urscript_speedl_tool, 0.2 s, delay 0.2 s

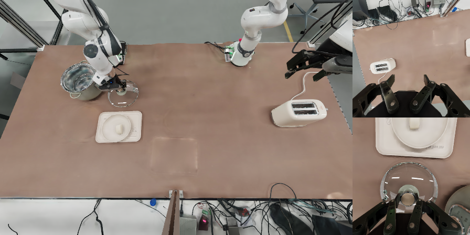R -413 851 515, 0 100 0, -99 0 -14, 46. L 419 419 293, 1 100 -3, -99 1 13, 84. Camera 935, -2 94 34, 100 2 0

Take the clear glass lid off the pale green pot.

speedl(in_tool([0.000, 0.002, 0.010, 0.00, 0.00, 0.00]), a=5) # right
rq_move(238) # right
speedl(in_tool([0.000, 0.000, 0.000, 0.00, 0.00, 0.00]), a=5) # left
rq_move(1) # left
